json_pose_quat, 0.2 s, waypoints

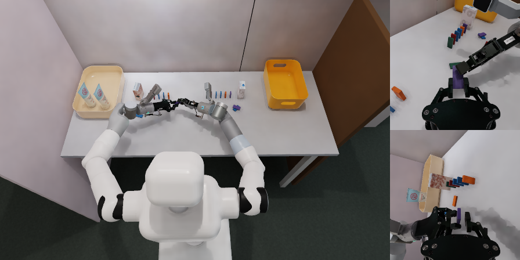R 622 11 96, 55 76 -36, 9 -47 -88, 26. L 616 48 87, 38 -87 -33, -89 -44 15, 19. Camera -193 -46 1184, 50 -1 -87, -3 -100 -1
{"right": {"position": [0.622, 0.011, 0.096], "rotation": [0.501, -0.816, 0.112, -0.266], "gripper": 0.026}, "left": {"position": [0.616, 0.048, 0.087], "rotation": [0.356, 0.715, -0.391, 0.458], "gripper": 0.019}}

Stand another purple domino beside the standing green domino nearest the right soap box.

{"right": {"position": [0.621, 0.012, 0.096], "rotation": [0.502, -0.816, 0.112, -0.265]}, "left": {"position": [0.617, 0.048, 0.089], "rotation": [0.355, 0.714, -0.391, 0.459], "gripper": 0.000}}
